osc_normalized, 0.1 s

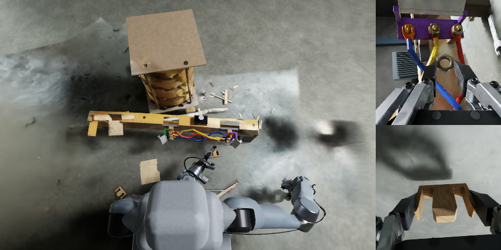R 79 -768 49, -19 -19 -96, 72 -70 0, 72. L 374 -215 296, 73 -62 -29, -25 15 -96, 25. Camera 57 -22 1546, 36 -2 -93, -2 -100 1

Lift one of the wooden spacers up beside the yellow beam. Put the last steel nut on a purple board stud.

[0.000, 0.000, 0.000, 0.000, 0.000, 0.000, -0.15, 0.050, -0.154, 0.101, 0.038, -0.112, -0.042, 0.78]
